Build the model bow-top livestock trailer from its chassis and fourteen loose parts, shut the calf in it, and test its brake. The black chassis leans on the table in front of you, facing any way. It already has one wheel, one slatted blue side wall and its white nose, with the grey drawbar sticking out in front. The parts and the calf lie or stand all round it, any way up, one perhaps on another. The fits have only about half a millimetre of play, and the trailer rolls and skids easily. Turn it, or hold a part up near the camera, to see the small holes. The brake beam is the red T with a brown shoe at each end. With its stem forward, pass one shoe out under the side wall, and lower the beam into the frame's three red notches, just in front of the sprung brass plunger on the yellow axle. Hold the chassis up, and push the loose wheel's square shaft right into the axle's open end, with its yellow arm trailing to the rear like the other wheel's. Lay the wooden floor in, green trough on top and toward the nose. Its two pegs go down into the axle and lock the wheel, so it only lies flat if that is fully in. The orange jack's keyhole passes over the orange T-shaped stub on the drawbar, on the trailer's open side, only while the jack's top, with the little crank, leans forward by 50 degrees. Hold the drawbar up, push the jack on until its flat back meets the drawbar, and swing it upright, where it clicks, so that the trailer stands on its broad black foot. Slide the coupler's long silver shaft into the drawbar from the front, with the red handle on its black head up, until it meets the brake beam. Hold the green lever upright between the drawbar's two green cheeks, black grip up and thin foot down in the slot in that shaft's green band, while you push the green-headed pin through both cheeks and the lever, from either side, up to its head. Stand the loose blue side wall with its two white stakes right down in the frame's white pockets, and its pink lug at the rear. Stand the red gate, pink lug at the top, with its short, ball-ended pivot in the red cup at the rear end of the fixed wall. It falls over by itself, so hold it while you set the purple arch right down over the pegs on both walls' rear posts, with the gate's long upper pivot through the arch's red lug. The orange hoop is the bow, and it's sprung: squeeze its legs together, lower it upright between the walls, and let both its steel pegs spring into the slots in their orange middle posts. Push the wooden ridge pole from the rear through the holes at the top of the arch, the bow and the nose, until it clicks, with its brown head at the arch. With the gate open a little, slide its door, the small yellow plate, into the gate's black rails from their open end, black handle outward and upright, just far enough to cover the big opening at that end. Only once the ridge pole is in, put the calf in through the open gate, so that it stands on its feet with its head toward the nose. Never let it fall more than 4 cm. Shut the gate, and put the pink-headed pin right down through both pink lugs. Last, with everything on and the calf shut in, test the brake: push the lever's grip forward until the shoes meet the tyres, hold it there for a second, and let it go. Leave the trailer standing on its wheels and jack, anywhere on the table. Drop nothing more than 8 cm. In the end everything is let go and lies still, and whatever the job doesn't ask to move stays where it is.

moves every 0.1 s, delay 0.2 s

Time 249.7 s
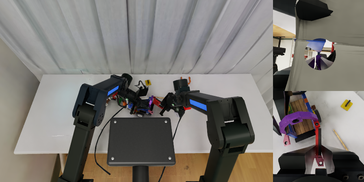C559 R534695345461587530562501578013 L520690334583546469532506595011

L499503500
L499503500
L499503500
L499502500
L499502500
L499502500
L499502500
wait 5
L500503500
L500504500500499502490
L500505501
L500506501499498502490
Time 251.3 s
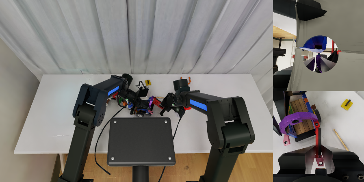C559 R534695345461587530562501578013 L520691334583547469532505594011

L501502500
hold
hold
hold
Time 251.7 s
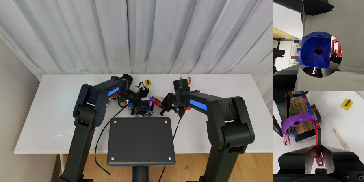C559 R534695345461587530562501578013 L521692334583548470531506595011

hold
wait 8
L499501501500500501514
L499501501500500501507
hold
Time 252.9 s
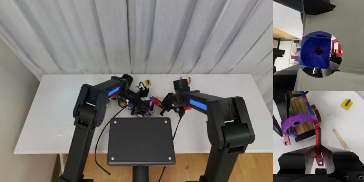C559 R534695345461587530563501578013 L521693334582548470531506595012

L503492498498500496500
L502493499498500496500
L502493500499500496500
L502493500499500496500
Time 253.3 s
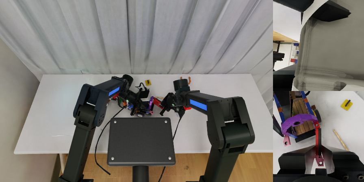C559 R534695345461587530562501578013 L520695334581551471530507595017

L502493500499500496500
L502495500
L497494502
L492493503
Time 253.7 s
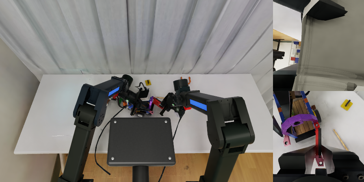C559 R534695345461587530562501578013 L520694334582549470531507595017

L489492504
L488492504
R498500499500506501490 L490490503501499501500
R497501497499513501490 L491489501502499501500
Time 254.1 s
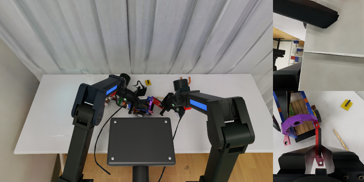C559 R534695345461587530562501578013 L517692336582548470530507595017

R495500496499517501490 L491486500505498503500
R495500496500518501490 L489484500507496504500
R495500497500519501490 L485482501508494505500
R494500497499519501490 L481481503509492506500
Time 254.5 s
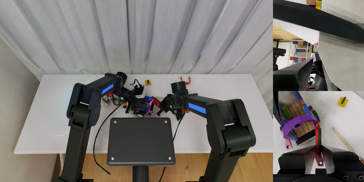C559 R532695344465587536573501568013 L514688335582550473528505596017

R494499497499519501490 L472478502511490507500
R495499497499519501490 L466475501513488508500
R497500498500512501515 L454471500515485510500
R499500499500505501515 L446470500516483511500
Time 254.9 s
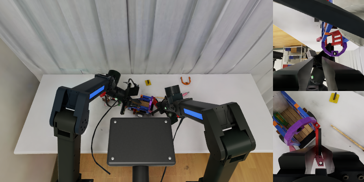C559 R530695343474587542587502549013 L505680334580558487519496598017

R500499500500501501512 L439472499516482512500
R498497502 L437475498516482512500
R499491499 L435478497515481512500
R500486497 L433480498516480512500
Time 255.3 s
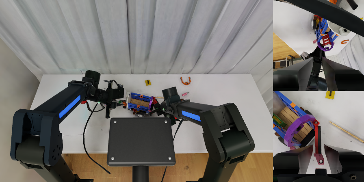C559 R530696341478588543590502543026 L485670331571569515500479598017

R503482494501499500500 L432484497516479513500
R504482493501497499500 L431487497517477514500
R506483498504490494540 L436492498516477513500
R507484504508483490540 L442495499516477513500
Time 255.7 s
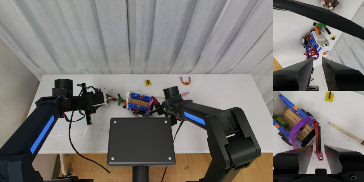C559 R531691340478587544590502543026 L460664328552573544480461590017

R512484512511475485534 L456498501514480511500
R516483517514470481515 L466499503512482509500
R521484523515466477505 L476500504510485506500
R523484527516463475500 L481499504509487505500
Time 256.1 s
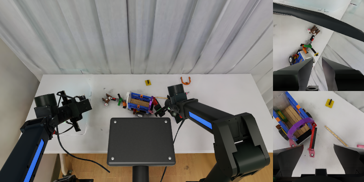C559 R535686342480586547579486560072 L441665326527571565466444575017

R526487532517463473500 L487499505508490504500
R529490533517463471500 L489499505507492503500
R531492535517464470500 L493496505505495502500
R532493537517464469500 L496493504504497501500
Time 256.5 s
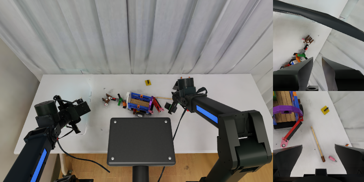C559 R546683351483582555539455580074 L436668326514567573460437566017

R533496538516465467500 L497492504504498501500
R534498539516466466500 L497493504503498501500
R533501538515467465500 L497494503503498501500
R532503538514467465500 L498494503503498501500
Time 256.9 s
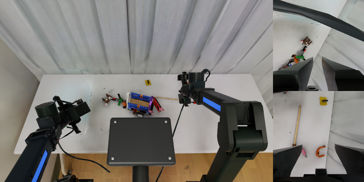C559 R559684364487577563485436575074 L435668326512566574459435565017

R531505536513468464500 L499495503
R530506535513469463500 L499497502
R527508532513471462500
R525509531513471462500
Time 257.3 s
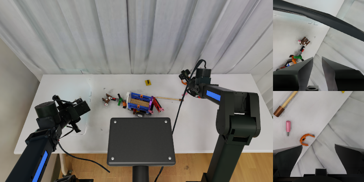C559 R572688377492571570434444550074 L434667327510565575459434563017

R519508526511475465500
R515507521509479469500
R510504516508484475500
R507502514507487480500
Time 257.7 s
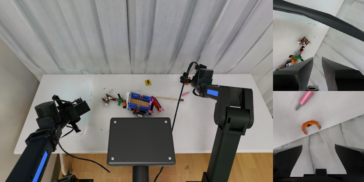C559 R581695386496565576405474518074 L434667327510565576459433562017

R505500512506491485500
R504499510505493488500
R503497507504495493500
R501494506504497497500
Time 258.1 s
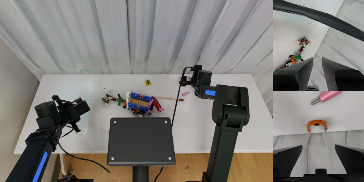C559 R583698389499562578400495503074 L434667327510565576459433562017

R500493506504498499500
R499493506504499499500
R499493505503499499500
R500494505503499499500
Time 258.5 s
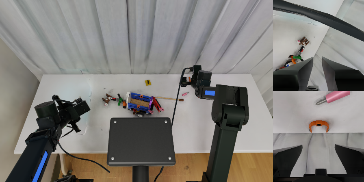C559 R584699390500561579400499501074 L434666327510565576459433562017

R500495504
R499496503
R499499501
hold
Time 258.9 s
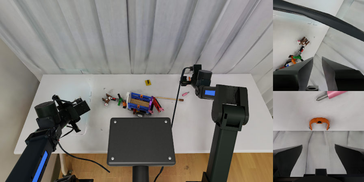C559 R584697391500559580400500500074 L434666327510565576459433562017

hold
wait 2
R500506501
R500512502
R500520503
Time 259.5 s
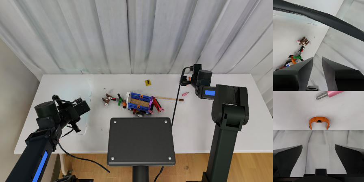C559 R584697391500559581400500500074 L434666327510565576459433562017

R500524504
R499524505
R499520505
R499515505
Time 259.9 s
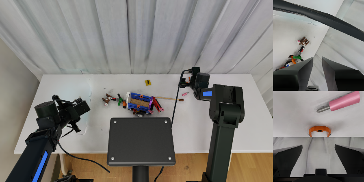C559 R584706392500559580400500500074 L434666327510565576459433562017

R499510507
R499508507
R499506507
R500505504
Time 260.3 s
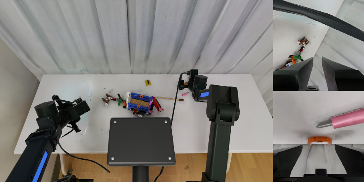C559 R584711394500559581400500500074 L434666327510565576459433562017

R500505503
R500506504
R500505504
R500505503
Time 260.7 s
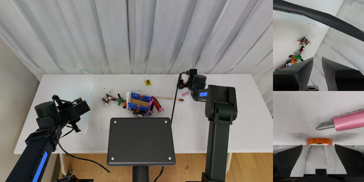C559 R584713396499558581400500499074 L434666327510565576459433562017

R500505503
R499505501
R499504499
R499503499499501500460
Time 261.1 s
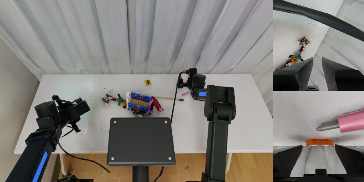C559 R584714398499558581400500499074 L434666327510565576459433562017

R500502499499501500460
R500502499499501501460
R500502499500500501460
R500502499500500500460
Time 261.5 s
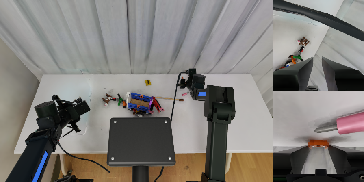C559 R584714398499558581400500499043 L434666327510565576459433562017

R500501499500500500460
R500502499
hold
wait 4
R500494499
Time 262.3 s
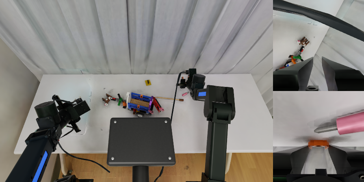C559 R584714398499558581400500499043 L434666327510565576459433562017

R500488499
R499480499499501501490
R498471501500501502490
R485465502499503510490
R471465500498505519490
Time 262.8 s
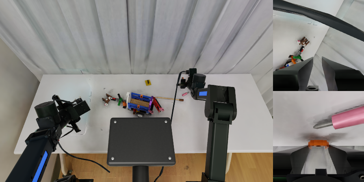C559 R583712397499560580400499500043 L434666327510565576459433562017

R452464495493509530490
R442462491490512537490
R439462486486515539490
R439464482484517540490
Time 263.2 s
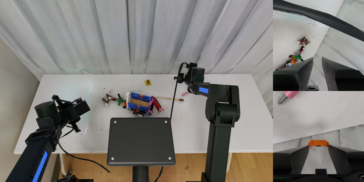C559 R572700395491565576404474510043 L434666327510565576459433562017

R441470477480519539490
R442471475478520537490
R444475471476521535490
R446476469475521533490
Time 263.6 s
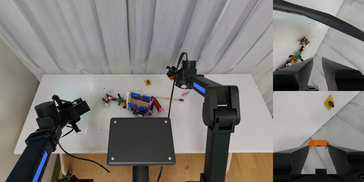C559 R549689386473573563431440540043 L434666327510565576459433562017

R448480466472522531490
R450484463470523529490
R453488459468524526490
R454489458467524524490
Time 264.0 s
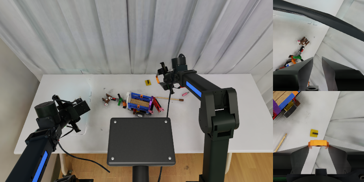C559 R529682373458578546471441575043 L434666327510565576459433562017

R460493459468523520490
R464495460469522517490
R474498467475518513490
R480499474480515510490
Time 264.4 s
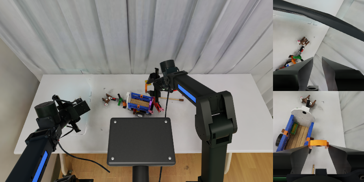C559 R513680357447581526508474596043 L434666327510565576459433562017

R488502485487510506490
R493505493493506503490
R496506498498502502490
R498507499
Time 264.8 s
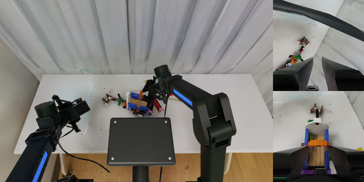C559 R506681348443581516525499597043 L434666327510565576459433562017

R498501500
R498497501
R498495501
R498495500
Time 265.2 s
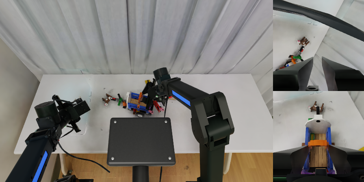C559 R506685348443581516527500596043 L434666327510565576459433562017

R498495500
R498495500
R498495500
R499496500
R499498500
hold
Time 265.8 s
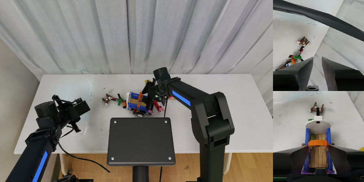C559 R505684348442580516526500596043 L434666327510565576459433562017

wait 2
R501501500
R501503500499500499490
R501505500
R502506499498500499490
R502505499
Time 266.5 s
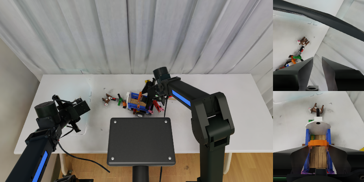C559 R505683348442580516526500596043 L434666327510565576459433562017

R502503500
R501505501
R501509501
R501507501
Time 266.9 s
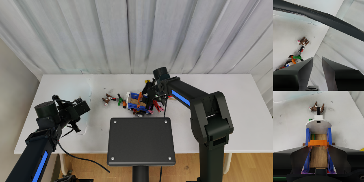C559 R505685348443581514526502596043 L434666327510565576459433562017

R501507500
R501508500
R501508501
R501508501
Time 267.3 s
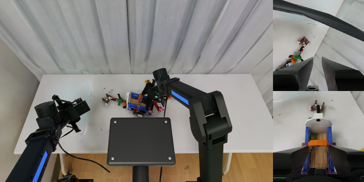C559 R505687348443581514526502596043 L434666327510565576459433562017

R501508501
R501508500
R501505500
R501503500
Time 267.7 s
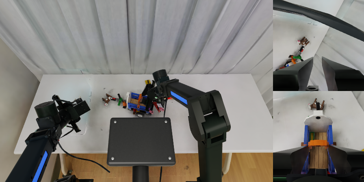C559 R506689348443581514526502596043 L434666327510565576459433562017

hold
hold
R501502500
hold
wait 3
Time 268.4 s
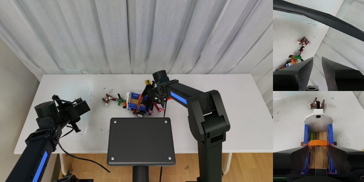C559 R506690348443581514526502596043 L434666327510565576459433562017

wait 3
R500502500
R500501500500500500504
R500501500
R500500500500500500490
hold
R500500500500500500504
R500500500500500500514
